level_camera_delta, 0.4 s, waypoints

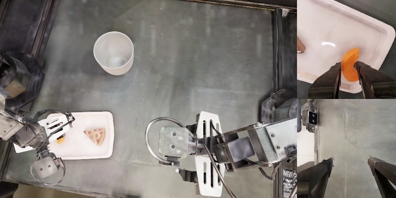R 78 496 -10, -38 92 -11, 10 16 98, 52. L -280 665 51, 2 100 -2, -90 1 -43, 21. Camera 698, 0 97 24, 100 0 0

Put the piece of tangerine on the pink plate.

R500500500500500500501 L496510505503500502493
